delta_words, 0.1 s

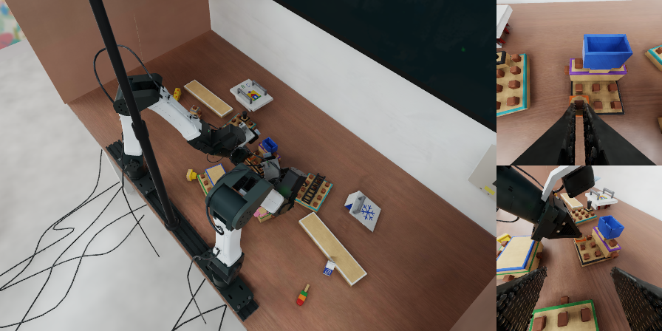R 54 985 676, -30 45 84, 94 0 33, 91. L 2 1014 792, 59 70 41, 58 -1 -82, 12. Camera 1070, 0 81 59, 100 0 0

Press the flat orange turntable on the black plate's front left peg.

R right 0 open 1 L left 15 down 27 near 5 tipnear 2 cw 1 tipleft 5 close 12
